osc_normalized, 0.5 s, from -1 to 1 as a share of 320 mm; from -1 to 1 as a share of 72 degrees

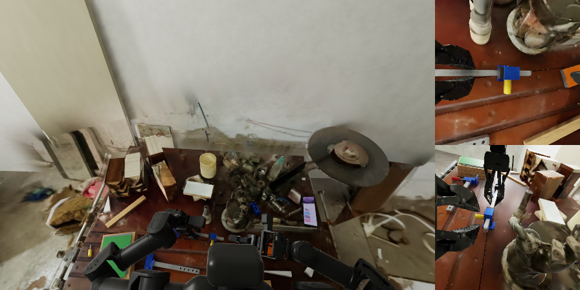R 306 -17 143, 32 70 -64, 14 -71 -70, 26. L 344 154 61, 6 -38 -92, -99 12 -11, 12. Camera -92 34 1226, 68 4 -74, 7 -100 1

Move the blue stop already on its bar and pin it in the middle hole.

[0.002, 0.002, 0.002, 0.001, -0.003, 0.002, 0.41, 0.010, 0.036, 0.003, 0.011, 0.035, -0.127, 1.00]
